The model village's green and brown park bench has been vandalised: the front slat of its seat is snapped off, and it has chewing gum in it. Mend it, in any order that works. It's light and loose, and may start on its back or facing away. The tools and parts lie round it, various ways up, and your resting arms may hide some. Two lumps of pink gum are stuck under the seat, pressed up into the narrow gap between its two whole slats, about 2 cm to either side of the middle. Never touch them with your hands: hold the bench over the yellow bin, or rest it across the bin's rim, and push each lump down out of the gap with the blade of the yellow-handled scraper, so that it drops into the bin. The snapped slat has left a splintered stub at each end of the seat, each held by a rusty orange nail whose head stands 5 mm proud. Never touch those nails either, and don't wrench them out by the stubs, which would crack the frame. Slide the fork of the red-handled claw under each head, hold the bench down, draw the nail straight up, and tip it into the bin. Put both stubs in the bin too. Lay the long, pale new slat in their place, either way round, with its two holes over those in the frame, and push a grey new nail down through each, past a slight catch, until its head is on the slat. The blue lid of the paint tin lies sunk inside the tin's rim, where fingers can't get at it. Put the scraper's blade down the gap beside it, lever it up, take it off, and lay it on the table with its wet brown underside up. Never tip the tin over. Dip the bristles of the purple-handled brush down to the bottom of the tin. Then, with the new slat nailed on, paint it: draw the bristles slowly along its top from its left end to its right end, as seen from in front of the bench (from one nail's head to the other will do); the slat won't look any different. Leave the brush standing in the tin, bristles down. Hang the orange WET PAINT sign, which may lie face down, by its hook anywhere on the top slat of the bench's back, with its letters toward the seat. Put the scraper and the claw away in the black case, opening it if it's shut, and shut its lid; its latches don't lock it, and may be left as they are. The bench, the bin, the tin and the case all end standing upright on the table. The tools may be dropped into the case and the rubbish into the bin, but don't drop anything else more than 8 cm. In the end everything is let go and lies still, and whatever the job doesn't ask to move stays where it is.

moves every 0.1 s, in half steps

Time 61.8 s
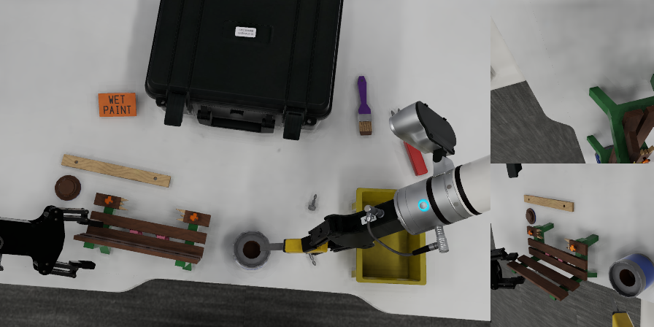C576 R522707271427564478567573490016e586640238 L449721274580560497519479596054e397634241

L506508503
L500500504
L504500502
L504500502
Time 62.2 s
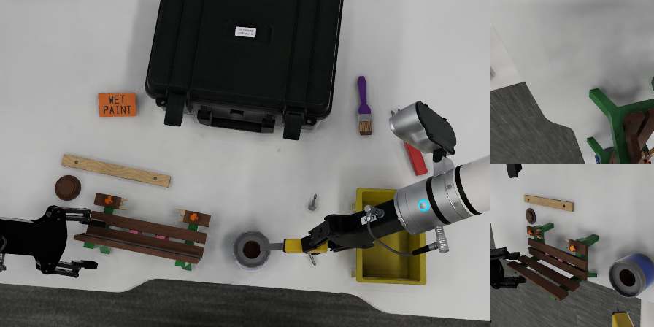C576 R522707271427564478567573490016e586640238 L450721274580560497519479596054e397635242

hold
hold
hold
hold
L500500500500500502460
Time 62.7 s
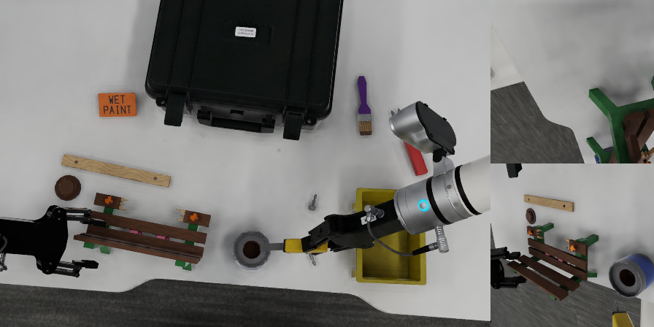C576 R522707271427564478567573490016e586640238 L450721275580560497519479596048e397635242

L500500500500500502460
L496500498500500500460
L498500498498500500477
L502500500498500500486
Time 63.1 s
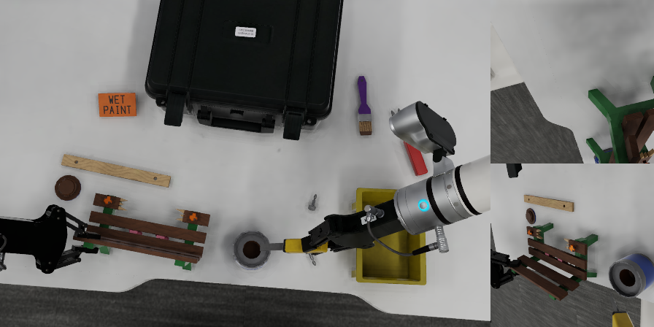C576 R522707271427564478567573490016e586640238 L450721275580560497519479596014e397635242

L502500500500502500486
L500500500500500500486
hold
hold
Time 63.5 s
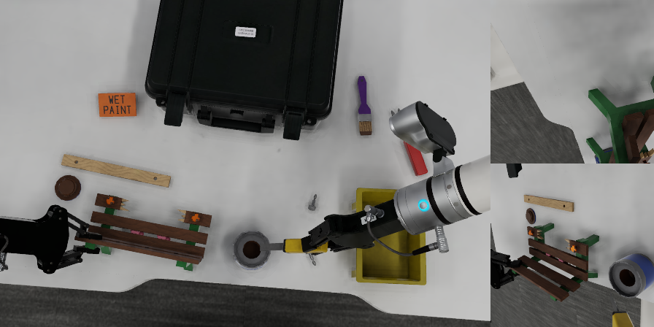C576 R522707271427564478567573490016e586640238 L450721275580560497519479596014e397635242

hold
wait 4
R509496493500500502490e507502491
R535488474500502504490e530504464
R568478444502504504490e555504430
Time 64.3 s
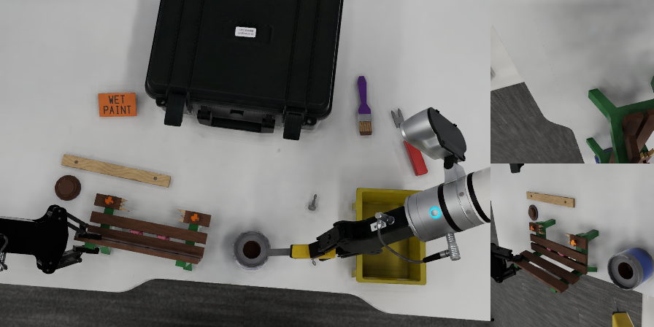C576 R527705267425563479566575491016e590640233 L450721275580560497519479596014e397635242

R591474415e567500400
R591474395498502496490e562492392
R575478397495500494490e550488404
R548486426e529488434
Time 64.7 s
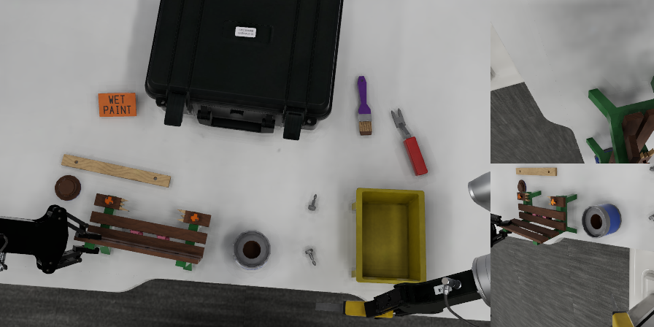C576 R542700249426564479567574490016e600639216 L450721275580560497519479596014e397635242

R521494468e513494470
R505498493
hold
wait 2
L502496502502500500490e498498498
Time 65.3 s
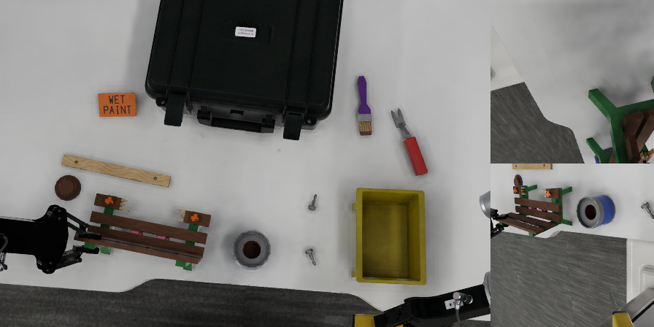C576 R543699246426564479567573490016e602639212 L450721275580560497519479596014e397634242

L511484511508502497490e491494495
L525468521513502492490e487490495
L539452528517502486490e483484494
L547438525518504484490e479480492
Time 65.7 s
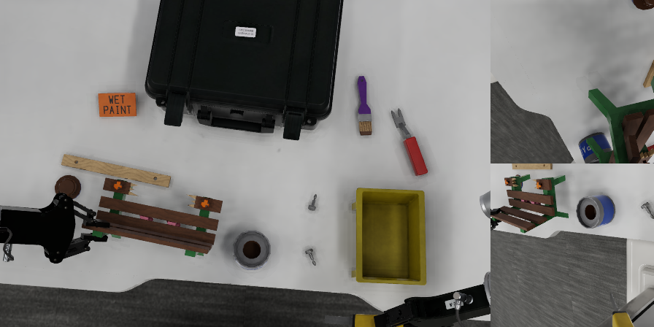C576 R544699246426564479567573490016e602639212 L454716278582557501519471594014e394632240

L557424520520504480490e475476489
L564414511518502478490e472472485
L566408499513500476490e472468483
L565404491509498475490e474468483
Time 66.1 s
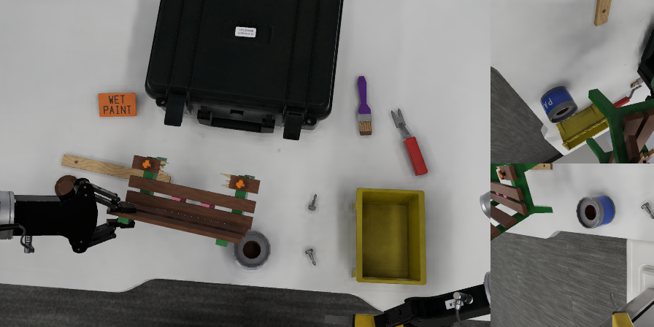C576 R544699246426564479567573489016e602639212 L468697281591542507514455588014e388626237

L562406483503496475490e476468485
L556412478499496476490e478470486
L547420475496496478490e483474488
L538434478494496483490e487476489
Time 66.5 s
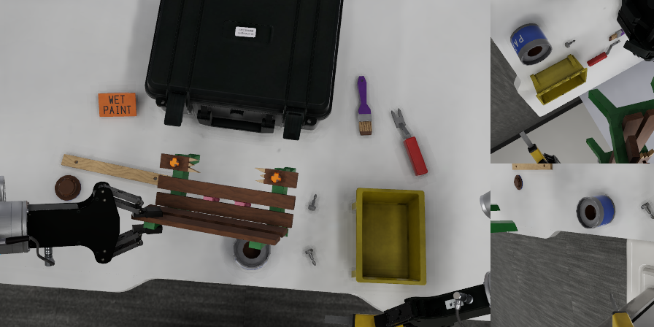C576 R544699246426564479567573489016e602639212 L477682277595529509505454589014e385620235

L528450481497498488490e489482491
L517470488497498492490e493490495
L508486495e498496498
L504496500
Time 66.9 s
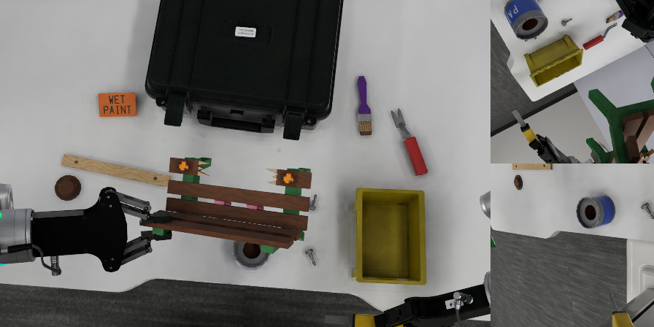C576 R544699246426564479567573489016e602639212 L481675275597523510502456590014e383618234

L504496500
L504496500
L504494500
L502496500
L502496498
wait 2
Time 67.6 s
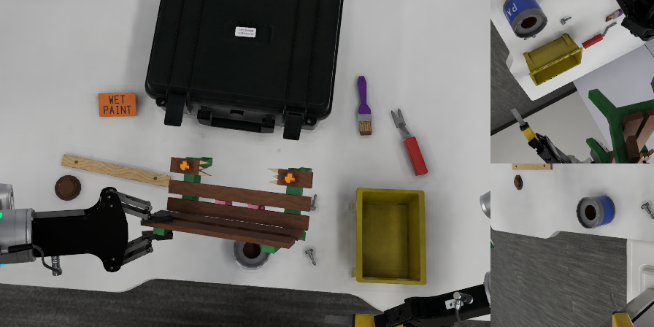C576 R544699246426564479567573489016e602639212 L481675274597523510501456590014e383618234

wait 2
L504500504e500500502
L514502515500498500490e505506508
L530506531500494500490e512514517
L545508545502490500490e517520524
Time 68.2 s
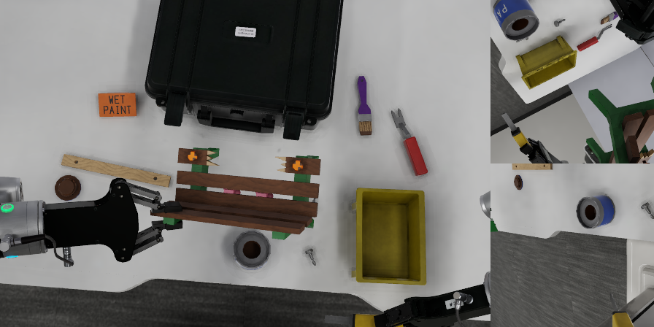C576 R544699246426564479567573489016e602639212 L484676278597523512500456590014e384619235

L560510552500488498490e524526532
L570512555498486498490e530530537
L580516553496486500490e537530540
L588520549494488503490e543532545
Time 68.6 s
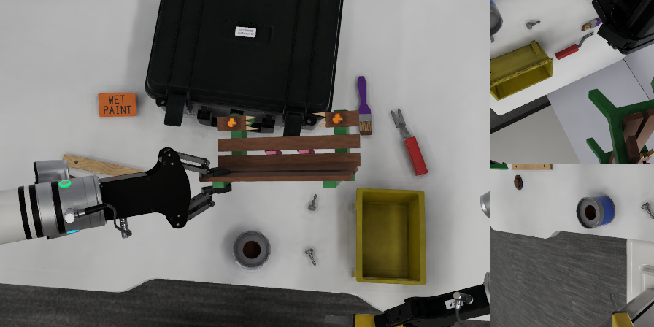C576 R544699246426564479567573489016e602639212 L499679290595523522490457590014e391625243

L595524538491490505490e549530547
L597530523489492509490e554528548
L599534507487494511490e560526548
L598540491485498514490e563524545
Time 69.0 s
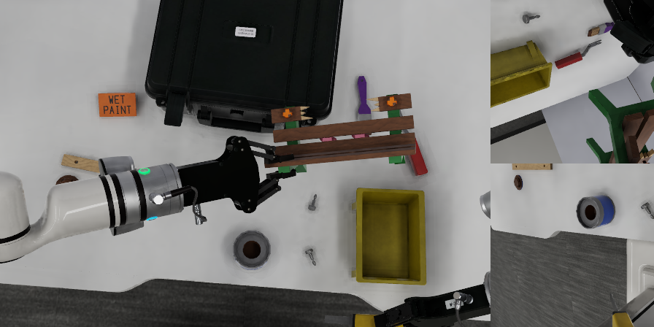C576 R544699246426564479567573489016e602639212 L518686294591532525487465593014e402631253

L591546472486502516490e567520543
L584548456486504520490e566516537
L572550444484506520490e564514533
L561546437488508521490e561510527
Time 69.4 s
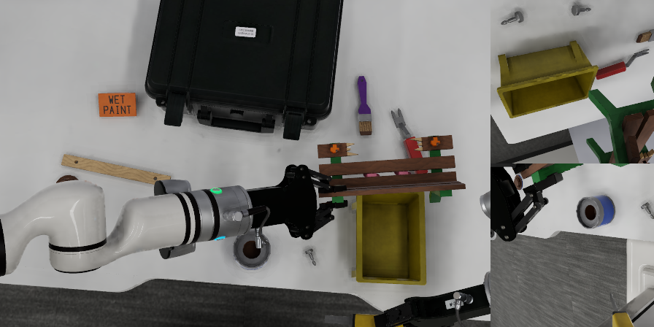C576 R544699246426564479567573489016e602639212 L534696285586547518494474596014e415634260

L547546436490510521490e557508522
L536538440494510519490e548504519
L524532447492508517490e540504514
L516522460498508514490e529502509
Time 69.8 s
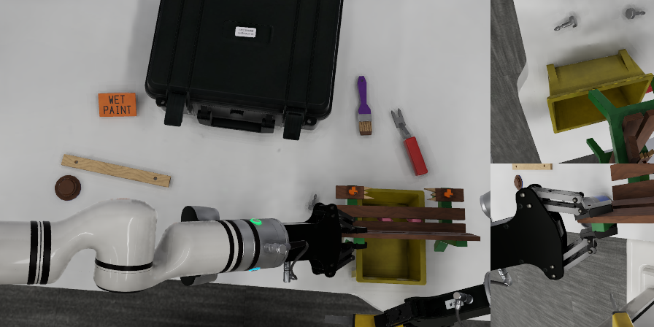C576 R544699246426564479567573489016e602639212 L540704273580559510503478598014e424635263

L509512475497502506490e519502506
L503506490e508500501
L502502498
hold
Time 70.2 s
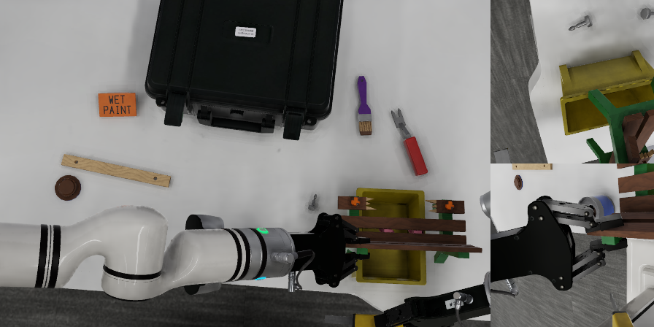C576 R544699246426564479567573489016e602639212 L541705271579560509504479598014e426635264

hold
hold
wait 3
L500518504e506504499
L501556506e517518488
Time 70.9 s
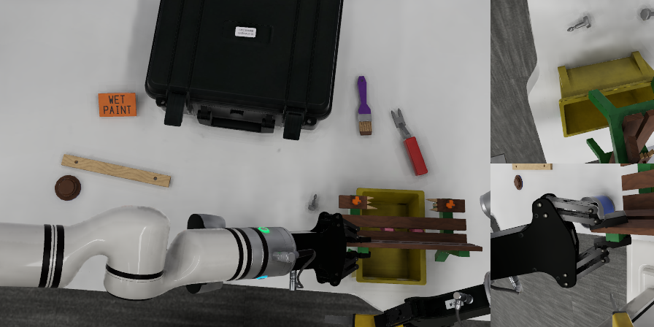C576 R544699246426564479567573489016e602639212 L542708272579560510504479598014e427636263

L496586500e524532477
L493574495e519528476
L497534494e509514489
L502506496
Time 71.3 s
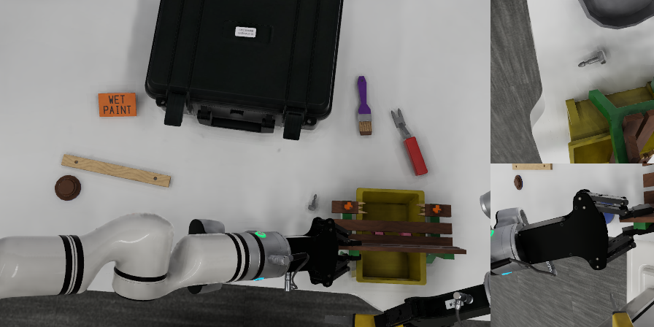C576 R544699246426564479567573489016e602639212 L541719272579560510504479598014e430640260

hold
hold
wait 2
R498500498502494498490e499500508
R494500499508480495490e497498527
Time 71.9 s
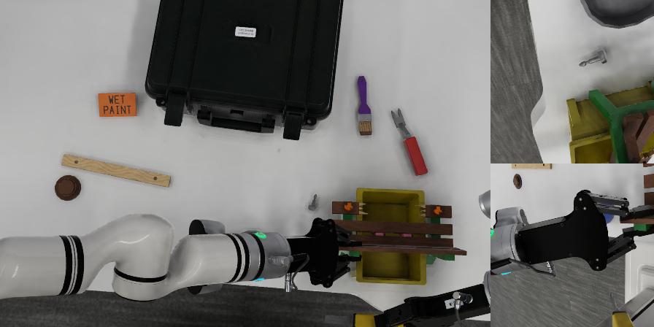C576 R544699247427565478568573490016e602639212 L541719272579560510504479598014e430641260

R490498499513460490490e494496551
R490498503519444486490e486492574
R493496511526430483490e478486589
R502496520532420478490e471478600
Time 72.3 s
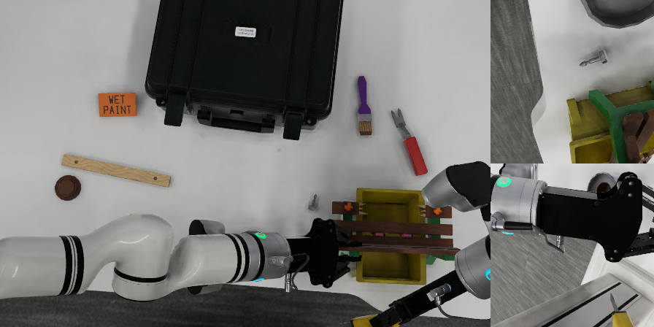C576 R543699247449577462571563532016e598636228 L541719272579560509504479598014e430641260

R514492535533416472490e461470605
R522484554537414468490e451462606
R524474572538414466490e443454601
R524466586538418466490e438450591
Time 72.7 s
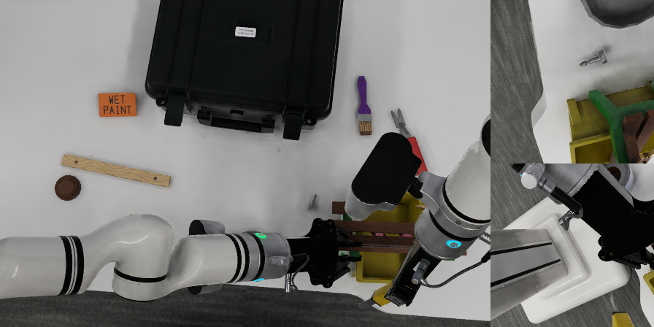C576 R549696258492594466546534582016e589628248 L541719272579560509504479598014e430641260

R518456593538424466490e436448580
R512450591537434468490e439450563
R503450580531446472490e447456548
R499456563524462479490e458464535
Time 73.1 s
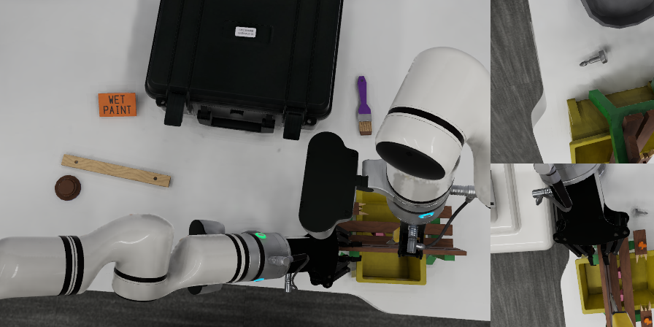C576 R551687275522597491511506599016e579619260 L541719272579560509504479598014e430641260

R496472539515478486490e472478519
R500488514505490493490e487492508
hold
hold
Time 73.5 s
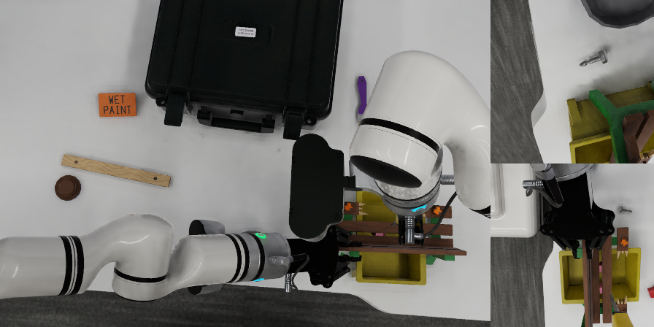C576 R551684278527596497505502600016e576617262 L541719272579560509504479598014e430641260

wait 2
R498526500e499512494
R496580502500502500490e500536484
R500624498e499556472
R501606494498500500490e499548474
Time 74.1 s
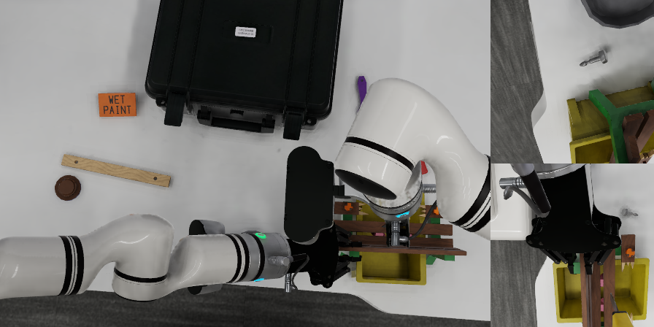C576 R551698279527596498505501600016e576623259 L541719272579560509504479598014e430641260

R499550492e500524486
R498512496
hold
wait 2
R500512498
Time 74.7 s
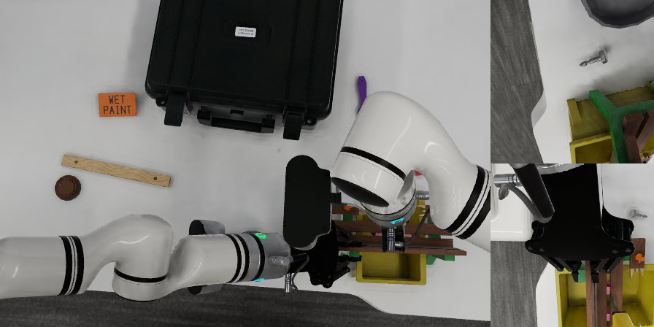C576 R551704278527596497504502600016e575626258 L541719272579560509504479598014e430641260

R498522496
R500522496
R500518498
R502516500
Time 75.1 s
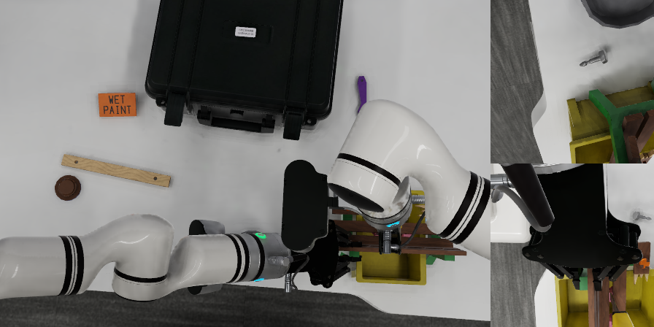C576 R551708278527596497504502600016e575628257 L541719272579560509504479598014e430641260

R502516500
R502510500
R500504498
R500488498
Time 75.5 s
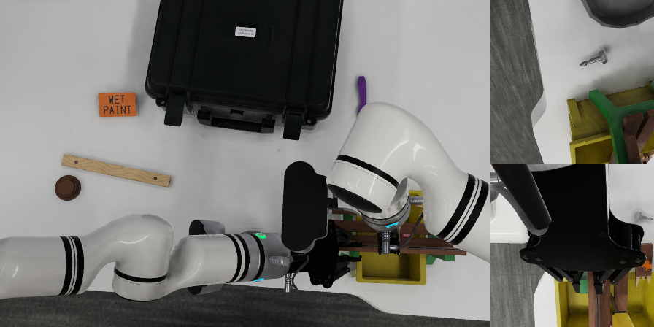C576 R551710278527596497504502600016e575628256 L541719271579560509504479598014e430641260

R500476500
R502476502
R514488500
R522496500
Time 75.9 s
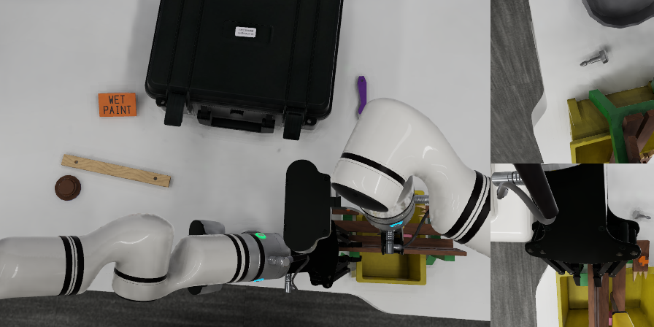C576 R551706278527596497504502600016e576627257 L541719271579560509504479598014e430641260

R520500500
R518500500
R518500500
R520500500
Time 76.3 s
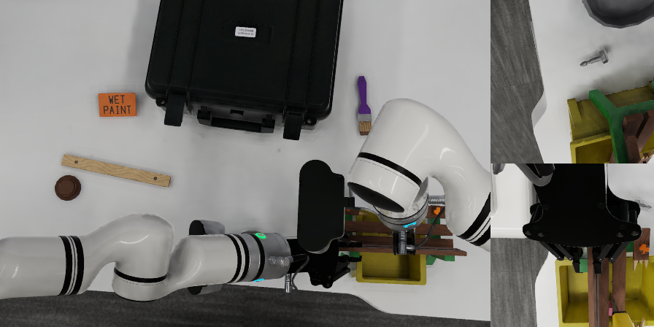C576 R555706278527596497504502600016e579627256 L541719271579560509504479598014e430641260

R518500500
R518500500
R516500500
R514498500
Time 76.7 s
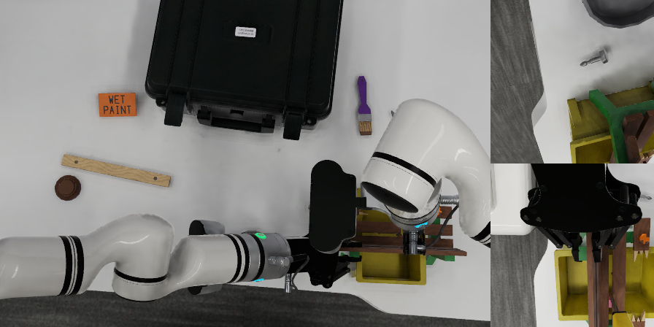C576 R558707278527596497504502600016e581626255 L541719271579560509504479598014e430641260

R510498499
R508500501
R510502501
R510502501
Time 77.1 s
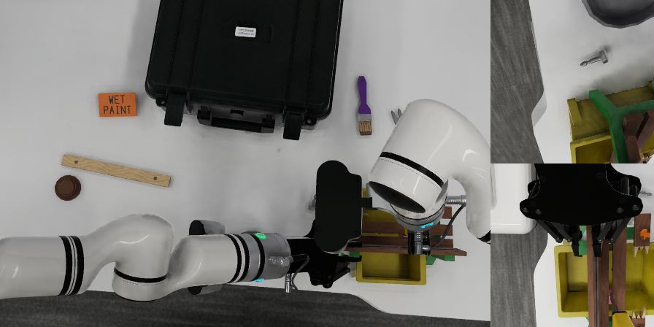C576 R559707278527596497504502600016e583626254 L541719271579560509504479598014e430641260

R510502499
R510502501
R508502501
R504504502
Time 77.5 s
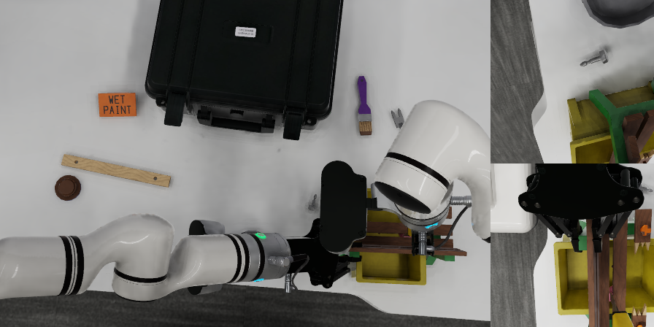C576 R561707278527596497504502600016e583626254 L541719271579560509504479598014e430641260

R502506500
R502506500
R502506500
R502504500
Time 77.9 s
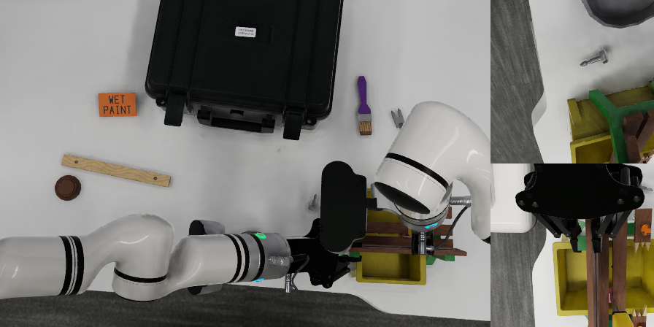C576 R561708278527596497504502600016e583627253 L541719271579560509504479598014e430641260

R502506500
R502506500
R502506498
R500506498
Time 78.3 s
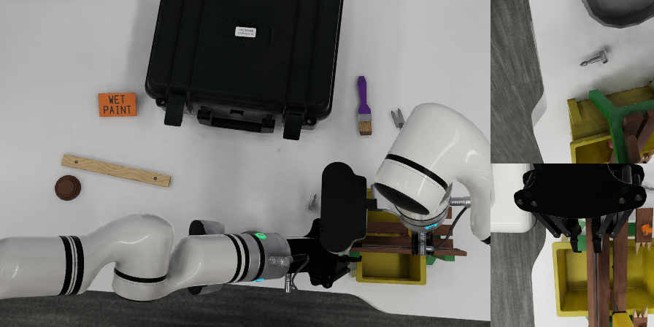C576 R561709278527596497504502600016e583627253 L541719271579560509504479598014e430641260

R500506500
R500506500
hold
hold
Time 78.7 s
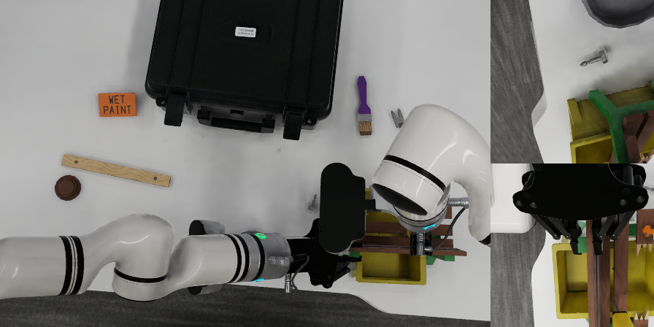C576 R561710278527596497504502600016e583627253 L541719271579560509504479598014e430641260

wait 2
R502488500
R500476500
R502480502
R502480502
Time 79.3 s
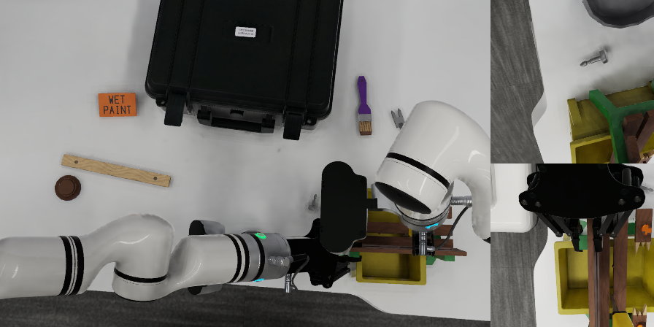C576 R561707277527596497504502600016e584626254 L541719271579560509504479598014e430641260

R502472502
R500480504
R502492502
hold
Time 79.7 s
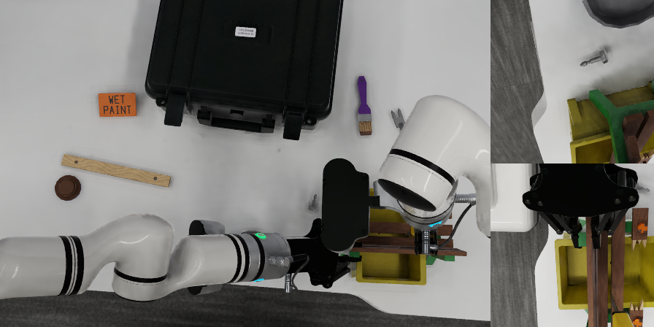C576 R561704278527596497504502600016e584625254 L541719271579560509504479598014e430641260

hold
hold
hold
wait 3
R506480513e499482512
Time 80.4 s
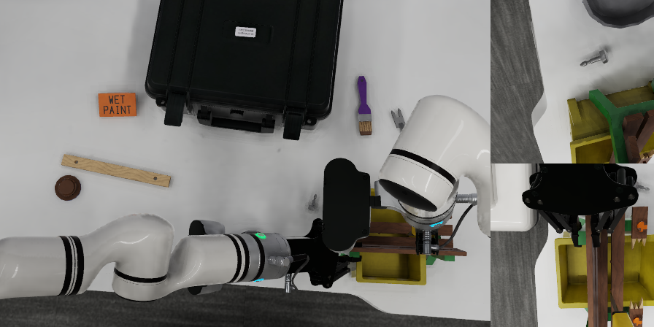C576 R561704278527596497504502600016e584625254 L541719271579560509504479598014e430641260

R511434543500500498490e498440534
R510394567e493404549
R499402561e490412539
R497448530e496456517
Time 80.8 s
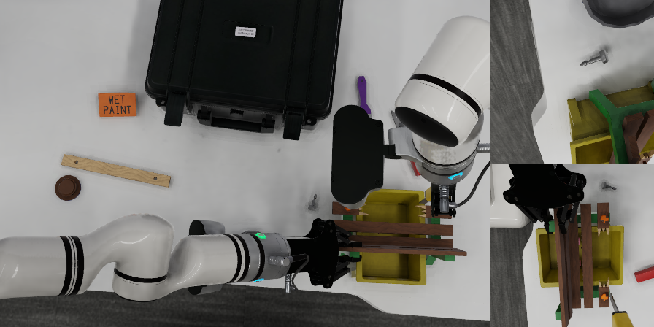C576 R562687287528596497505502600016e583611261 L541719271579560509504479598014e430640260

R499486508
hold
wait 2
L500484502e497490508
L502448502e484478520
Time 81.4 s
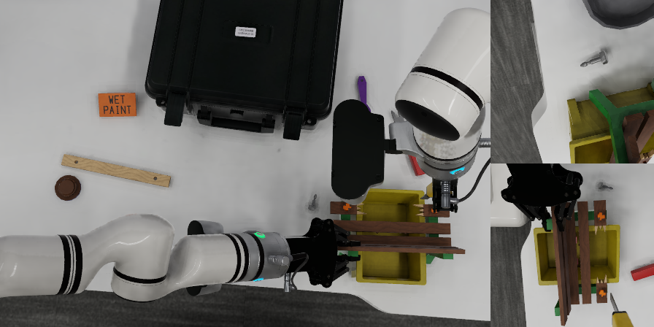C576 R562686288528596497505502600016e583609262 L540719272579561510503480598014e430640261

L504416500e475466525
L509422493e480472520
L506460495e491486509
L504486498
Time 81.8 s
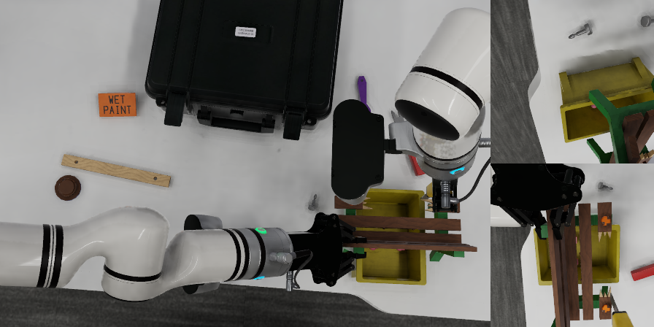C576 R562686288528596497504502600016e583609262 L540707272579561510504479598014e426635264

L504492498
L506492497
L506492497
L506492497
L506492497
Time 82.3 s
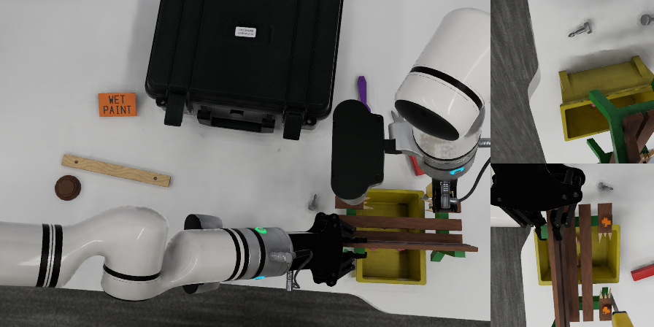C576 R562686288528596497504502600016e583609262 L541707272579561510504479598014e426635264

L504494498
L502496498
hold
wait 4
L493500507e492498499
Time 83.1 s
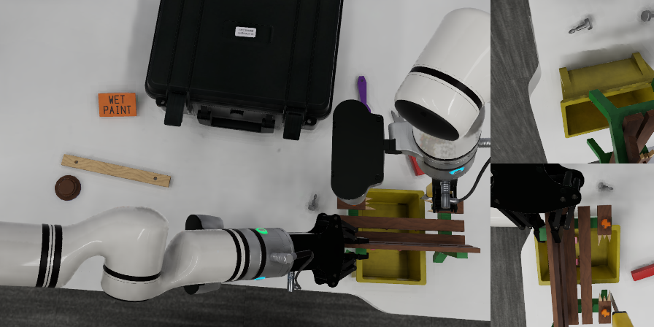C576 R562686288528596497504502600016e583609262 L541706271579560509505479598014e425635264

L470498523504498498490e474492499
L440496541504494496490e447480496
L409496546508496495490e425468492
L384492543506498497490e410458484
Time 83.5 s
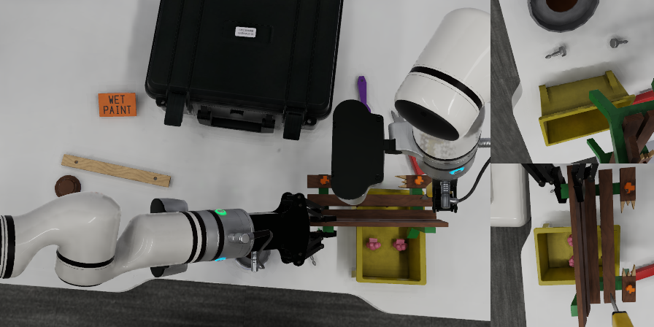C576 R562686288528596497504502600016e583609262 L530705278581557513501477597014e416632263

L366494527506502499490e405446476
L360492510e406442466
L360492485496502502490e413438459
L368490468494504505490e425434460
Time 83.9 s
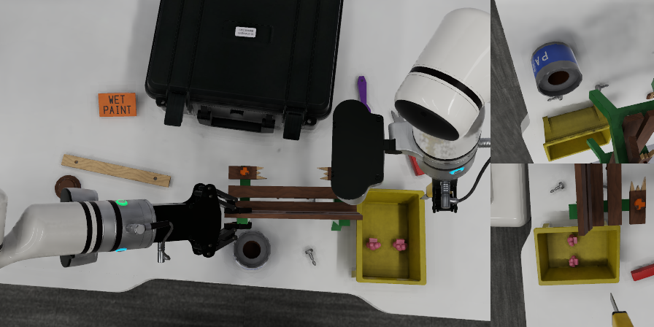C576 R562686288528596497504502600016e583609262 L499702280581557512503475597014e396618257

L385492459497508506490e441440462
L413492461492506505490e458452468
L449494474494504505490e476470481
L481498488e491488491
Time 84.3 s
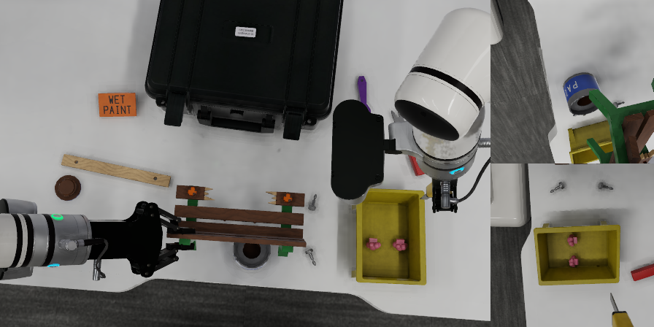C576 R562686288528596497504502600016e583609262 L484701274579560508507478597014e388610251

L496500496
L500500500
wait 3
L492502503e497502494
L477504509502500498490e492504487
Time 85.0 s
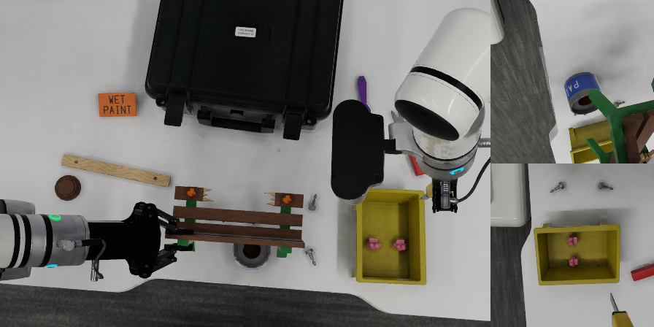C576 R562686288528596497504502600016e583609262 L483701274580560507507478597014e388610250

L453510513e487506477
L433516512502500498490e485506470
L416518501502502500490e482506464
L408518490498502502490e482504462
